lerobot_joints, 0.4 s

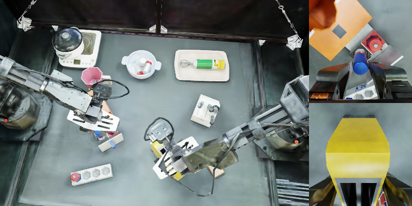R joints 26 15 16 -24 55 89, -126 -71 63, 26 23 -94, -67 75 0, 59. L joints -12 0 31 2 60 -94, -64 167 86, 3 0 -100, -17 -99 0, 26. Camera -305 -25 877, 41 1 -91, 7 -100 2
{"right_j1.pos": 26.3, "right_j2.pos": 15.3, "right_j3.pos": 16.0, "right_j4.pos": -24.1, "right_j5.pos": 54.9, "right_j6.pos": 88.9, "right_grip.pos": 99, "left_j1.pos": -11.9, "left_j2.pos": -0.4, "left_j3.pos": 31.0, "left_j4.pos": 1.8, "left_j5.pos": 59.5, "left_j6.pos": -93.5, "left_grip.pos": 43}

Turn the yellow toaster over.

{"right_j1.pos": 25.8, "right_j2.pos": 15.3, "right_j3.pos": 15.8, "right_j4.pos": -24.0, "right_j5.pos": 55.1, "right_j6.pos": 88.8, "right_grip.pos": 100, "left_j1.pos": -11.9, "left_j2.pos": -0.4, "left_j3.pos": 31.0, "left_j4.pos": 1.8, "left_j5.pos": 59.5, "left_j6.pos": -93.5, "left_grip.pos": 0}
